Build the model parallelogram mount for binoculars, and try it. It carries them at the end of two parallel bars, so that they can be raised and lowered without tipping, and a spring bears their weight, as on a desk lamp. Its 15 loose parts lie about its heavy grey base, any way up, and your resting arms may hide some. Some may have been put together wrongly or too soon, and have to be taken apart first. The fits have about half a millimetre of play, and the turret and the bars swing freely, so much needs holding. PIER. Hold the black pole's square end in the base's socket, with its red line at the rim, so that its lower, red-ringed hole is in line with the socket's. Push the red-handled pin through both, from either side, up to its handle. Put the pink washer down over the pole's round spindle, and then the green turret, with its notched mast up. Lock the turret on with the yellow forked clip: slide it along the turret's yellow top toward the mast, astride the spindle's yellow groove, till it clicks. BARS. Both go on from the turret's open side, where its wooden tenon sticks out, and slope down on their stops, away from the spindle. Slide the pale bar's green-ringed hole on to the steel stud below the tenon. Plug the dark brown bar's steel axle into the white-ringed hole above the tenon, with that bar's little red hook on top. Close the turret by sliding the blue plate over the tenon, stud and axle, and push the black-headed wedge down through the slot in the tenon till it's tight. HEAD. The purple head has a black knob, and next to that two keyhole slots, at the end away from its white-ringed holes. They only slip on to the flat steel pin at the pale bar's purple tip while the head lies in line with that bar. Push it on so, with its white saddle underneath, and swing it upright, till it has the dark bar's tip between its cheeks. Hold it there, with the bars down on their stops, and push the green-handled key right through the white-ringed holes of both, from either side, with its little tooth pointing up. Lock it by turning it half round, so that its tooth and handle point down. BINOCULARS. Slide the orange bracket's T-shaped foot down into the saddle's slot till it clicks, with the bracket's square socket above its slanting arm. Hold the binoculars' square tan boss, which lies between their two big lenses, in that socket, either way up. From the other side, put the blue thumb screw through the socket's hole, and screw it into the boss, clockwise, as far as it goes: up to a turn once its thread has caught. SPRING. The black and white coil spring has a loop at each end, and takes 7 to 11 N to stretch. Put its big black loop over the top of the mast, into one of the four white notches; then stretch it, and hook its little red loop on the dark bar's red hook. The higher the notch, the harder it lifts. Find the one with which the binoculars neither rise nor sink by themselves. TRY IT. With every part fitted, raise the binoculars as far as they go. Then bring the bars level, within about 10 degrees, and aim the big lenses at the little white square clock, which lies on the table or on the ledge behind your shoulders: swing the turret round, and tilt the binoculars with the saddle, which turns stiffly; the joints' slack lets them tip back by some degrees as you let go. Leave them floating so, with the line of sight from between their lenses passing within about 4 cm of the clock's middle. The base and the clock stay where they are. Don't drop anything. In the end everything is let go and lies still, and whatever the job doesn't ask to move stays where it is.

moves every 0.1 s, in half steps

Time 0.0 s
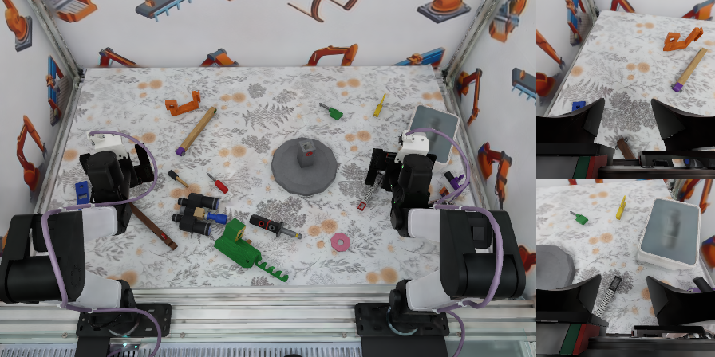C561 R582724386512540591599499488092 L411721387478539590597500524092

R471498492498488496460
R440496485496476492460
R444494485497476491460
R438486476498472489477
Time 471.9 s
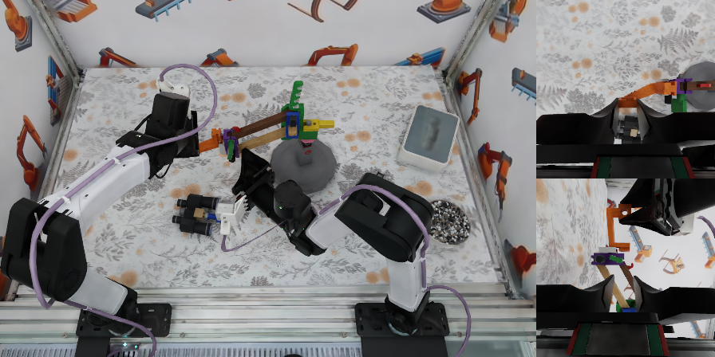C561 R487701379430502571495400498039 L453704390502568573600497501032

L506510499
L503506500
hold
hold
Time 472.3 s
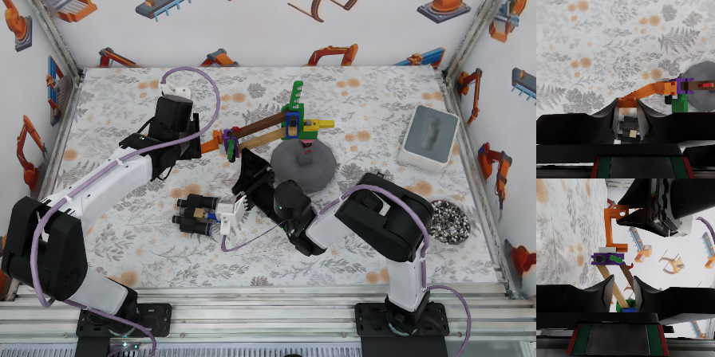C561 R487701379430502571495400498039 L454705390501567574600497501032

hold
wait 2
L500504500
L500508500
L500512500
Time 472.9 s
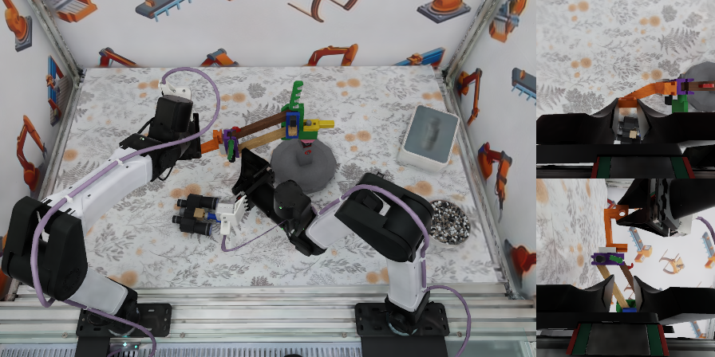C561 R487701379430502571495400498039 L454705390501567574600497502032

L500514500498502499490
L500508500
hold
hold
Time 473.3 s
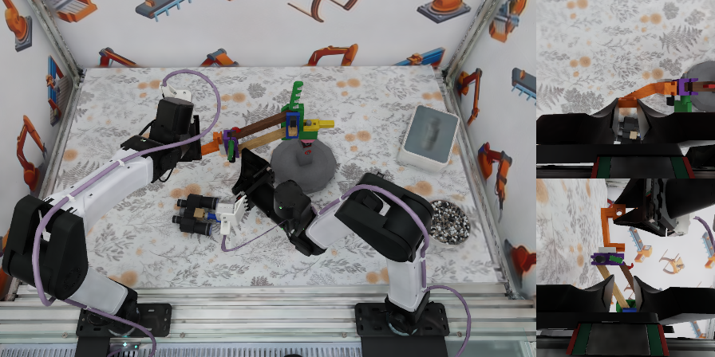C561 R487701379430502571495400498039 L454706390500568574600498502032

hold
L500508500
L501514498
L503518500
L502522497
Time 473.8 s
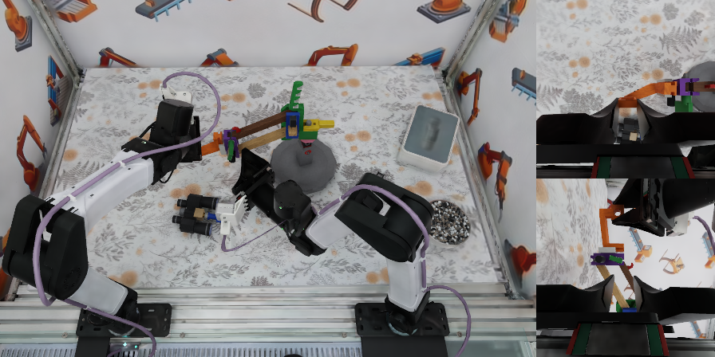C561 R487701379430502571495400498039 L454707390501567575600497502032

L502526497
L503528495496502499490
L502528494
L502526494
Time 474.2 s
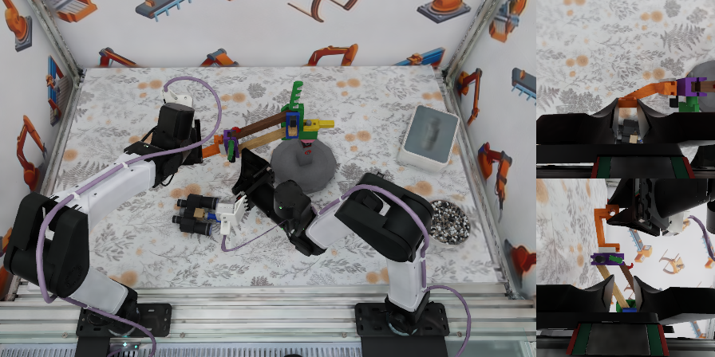C561 R487701379430502571495400498039 L454710390501567574600497502032

L500528493
L500528493
L500524493
L499522492493502503490
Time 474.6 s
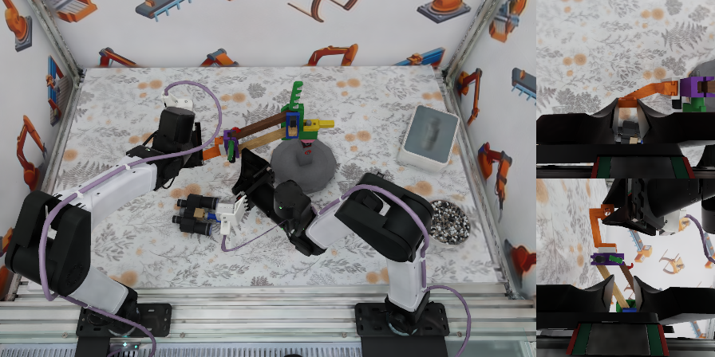C561 R487701379430502571495400498039 L454713390501566575600496502032

L496524488491502503490
L495526487489502505490
L494530484488502506490
L494526484489502505490
